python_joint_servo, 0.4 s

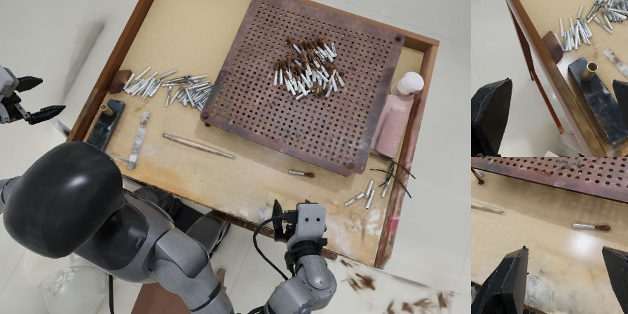R joints 37 -63 -80 -28 61 66 59, 183 -286 119, 68 41 -60, 45 -89 -9, 59. L joints 40 64 106 -36 -62 84 -57, 162 285 139, 77 -29 -57, -34 -94 1, 80. Camera 87 -193 749, 21 9 -97, 44 -90 1
right.servo_j([0.646, -1.100, -1.397, -0.481, 1.060, 1.148, 1.030])
right.gripper.move(0.059)
left.servo_j([0.694, 1.114, 1.846, -0.632, -1.086, 1.474, -0.997])
left.gripper.move(0.080)

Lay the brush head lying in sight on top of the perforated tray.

right.servo_j([0.435, -1.217, -0.859, -0.137, 0.830, 0.622, 1.184])
right.gripper.move(0.058)
